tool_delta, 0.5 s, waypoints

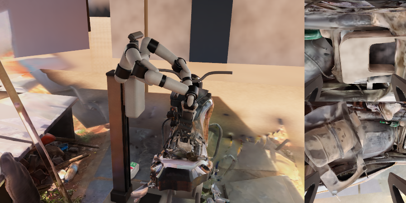R 176 671 1359, -12 98 14, 20 -12 97, 86. L 216 846 1623, -10 98 16, 18 -14 97, 87. Base. Camera 1674, 0 34 94, 100 0 0

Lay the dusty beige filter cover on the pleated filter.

R499501499500499500502 L496500468500499500501 B500500500
